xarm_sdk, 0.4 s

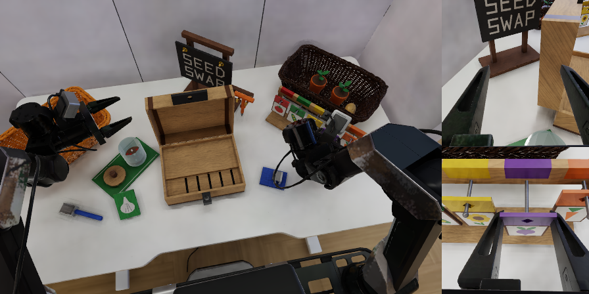R 360 -350 106, 59 -65 -48, -74 -68 0, 45. L 483 180 190, 39 -92 -6, -92 -39 0, 70. Camera 45 7 757, 46 -9 -89, -18 -98 0
right.set_servo_cartesian([360.0, -349.6, 105.7, 179.7, -61.3, -47.1])
right.set_gripper_position(392)
left.set_servo_cartesian([483.5, 180.2, 190.1, 178.8, -86.7, -65.7])
left.set_gripper_position(610)

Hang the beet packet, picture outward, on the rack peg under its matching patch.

right.set_servo_cartesian([364.7, -353.3, 105.8, 180.4, -61.3, -47.9])
right.set_gripper_position(0)
left.set_servo_cartesian([483.5, 180.3, 190.1, 178.4, -86.7, -65.3])
left.set_gripper_position(613)
